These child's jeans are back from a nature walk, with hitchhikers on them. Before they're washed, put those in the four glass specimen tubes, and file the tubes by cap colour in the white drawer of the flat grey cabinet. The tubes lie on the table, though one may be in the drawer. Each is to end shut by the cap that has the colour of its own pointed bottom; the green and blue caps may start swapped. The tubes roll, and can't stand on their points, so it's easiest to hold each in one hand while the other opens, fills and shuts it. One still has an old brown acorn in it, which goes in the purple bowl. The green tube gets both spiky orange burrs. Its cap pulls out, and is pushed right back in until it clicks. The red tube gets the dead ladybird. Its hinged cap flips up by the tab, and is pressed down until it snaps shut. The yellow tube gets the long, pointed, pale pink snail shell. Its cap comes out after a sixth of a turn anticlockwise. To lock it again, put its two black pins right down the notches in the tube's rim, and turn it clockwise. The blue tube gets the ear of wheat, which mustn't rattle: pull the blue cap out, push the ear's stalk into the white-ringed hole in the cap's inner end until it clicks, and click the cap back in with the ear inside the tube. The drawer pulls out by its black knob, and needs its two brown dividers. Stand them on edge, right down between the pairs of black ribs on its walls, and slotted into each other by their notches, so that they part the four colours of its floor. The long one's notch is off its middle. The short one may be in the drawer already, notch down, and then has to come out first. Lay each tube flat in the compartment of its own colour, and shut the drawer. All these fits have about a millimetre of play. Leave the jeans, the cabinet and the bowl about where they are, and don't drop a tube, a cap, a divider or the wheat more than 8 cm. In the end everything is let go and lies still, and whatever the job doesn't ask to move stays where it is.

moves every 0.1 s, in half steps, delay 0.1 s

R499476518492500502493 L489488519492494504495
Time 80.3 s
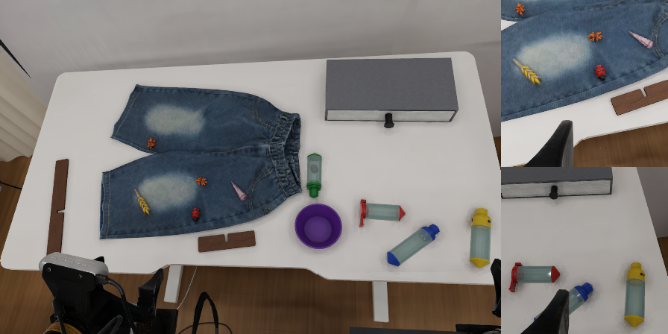C564 R581643272504560580599506491099 L432648275514569571598500481099

R498454536486498503493 L478474539485488511495
R497434550482498503500 L469462556481484515500
R498448540490500503500 L474468545491490513500
R499454548490500503493 L469474550491492511494
R495458560488500503493 L463478558485490511494
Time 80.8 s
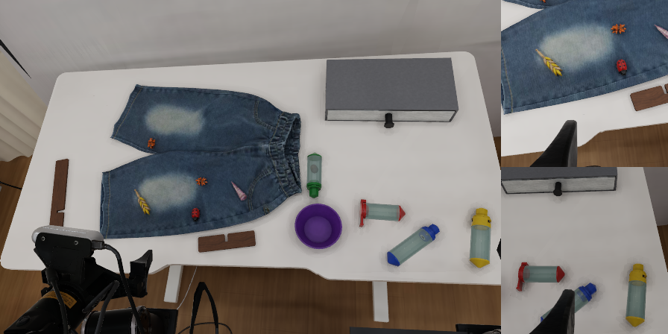C564 R580635279502568574599506492090 L428644282504577564599505488093

R494452574484500503500 L450476573481486513500
R497464558490500501500 L463480556488488509500
R495472560492500500493 L459488554488490507495
R494478570490500501493 L449494557486492507495
R492476585488502501500 L443498567484492505500
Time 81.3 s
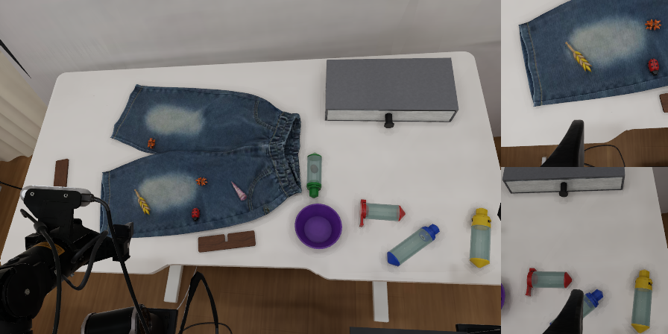C564 R578629291499575566599508493081 L418642293492585552599511497086

R497480566492502500500 L461496554490496503500
R497488566492502500495 L457502550490494503495
R494494574490500499495 L447510551488492503495
R490496587488500501500 L433516556484492503500
R491496567492500500500 L448510543490494503500
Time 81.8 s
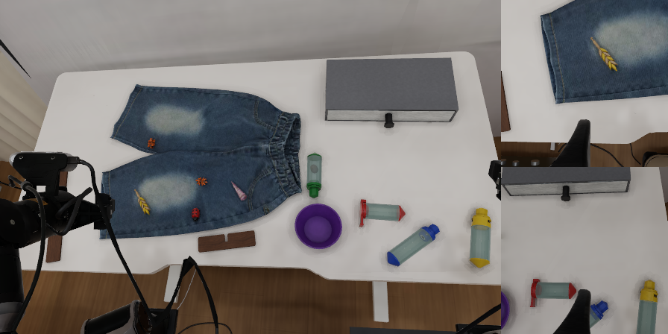C564 R577627305499581559599507491076 L408643303489590542599512501081

R489502567494500500494 L446514537490496503500
R486510573492500500494 L438524537488494503500
R484512585490500501500 L426528542486494503500
R491510567492500500500 L444522533490496503500
R491518565492500498495 L443528527490496501493
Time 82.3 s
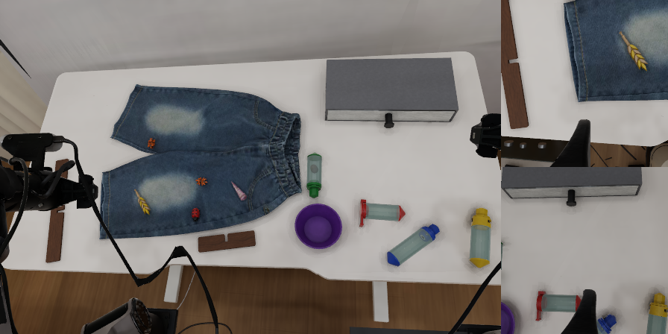C564 R574630319499586551599507491070 L396649310488594531599511504081

R488522569492500498495 L437530525490496501493
R484528579492500500500 L425538528488496501500
R489522561 L443530523492496500500
R489526559494500498495 L445532517492496500500
R485532563494500498495 L439538513490496501500
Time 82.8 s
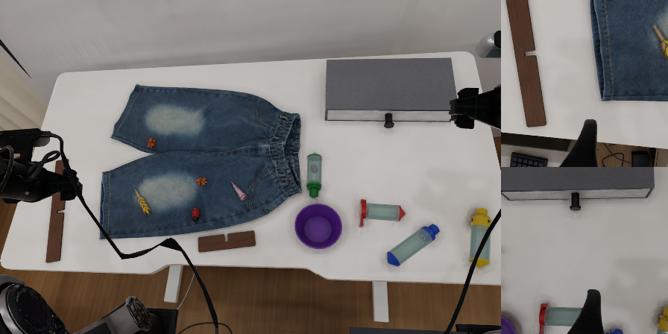C564 R571637332498590544599506491063 L384657314488597522599510507075

R482542573492500498500 L429548514488496499500
R489532557494500498500 L444536511492498500500
R489536555494500498500 L444540507492498500493
R487542557494500498500 L440544503492498498493
R483552565492500498500 L432554502490496497500
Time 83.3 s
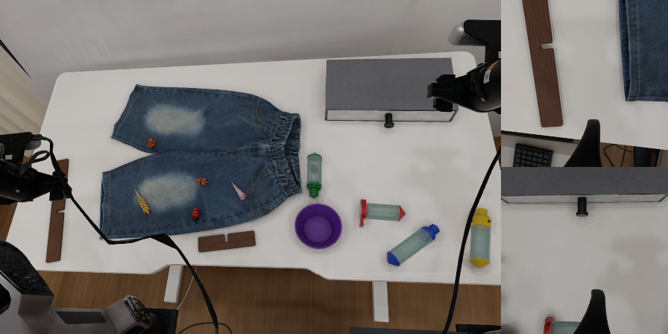C564 R568646343498593538599505491061 L372666315490598514599508509068

R489540551 L448542501494498498500
R488542547496500496492 L450544499494498498500
R487548549496500496492 L446550495494498498500
R483558557494500496495 L439560491492496496500
R488546545 L454546492494498498500
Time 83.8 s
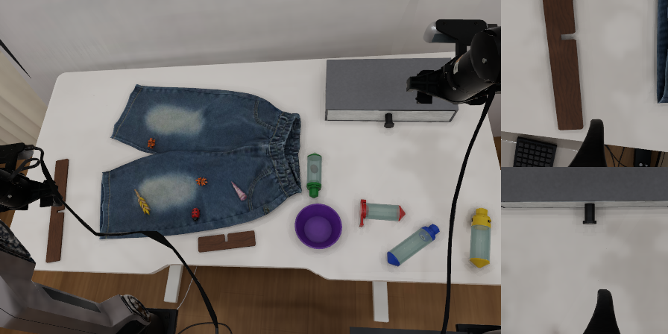C564 R564657352499595532600504491054 L362677313493599508599506512068

R488548541496500498500 L455546488494498496494
R486554541494500498500 L451552485494498496494
R482564547494498498500 L445564483492498496500
R488552537 L459550486494498496500
R488554533496500498493 L461550482494498496500
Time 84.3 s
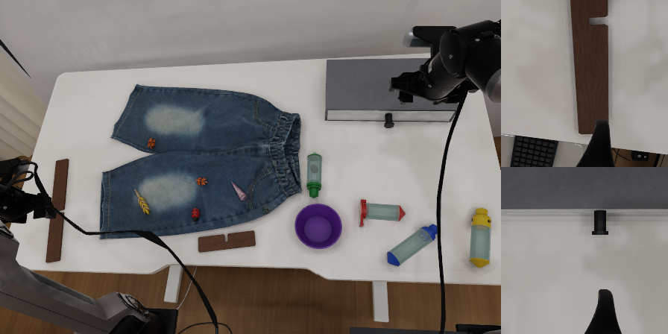C564 R562668359500596527600503491053 L354687310497600503599503514063

R486558535496500498493 L459554478494498496500
R484566537494500496500 L457562474494498496500
R487554529 L465552478496498496500
R491548522496500496500 L479528489
R493540520 L488510497
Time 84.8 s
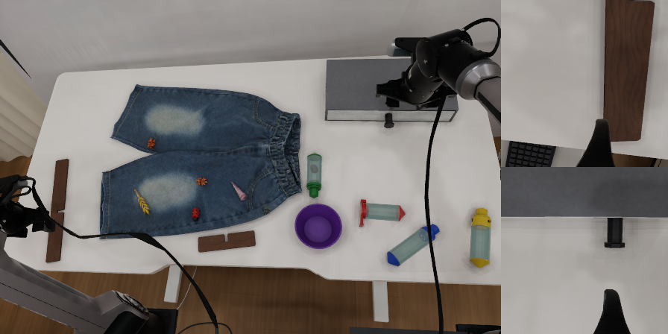C564 R559680363501598522600501491047 L348697305501600499599499516063

R493536520498500498500 L492502502
R495532516 L494502502
R497526514 L496502502
R497522512 L496502502
R497518514500498498500 L496502502
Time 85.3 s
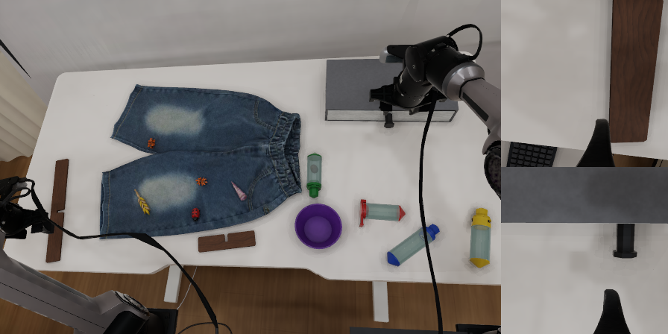C564 R558686365501598519600501491047 L348697306500600499599500516063

R497516512
R497516510
R498518508
R498512508
R500506508
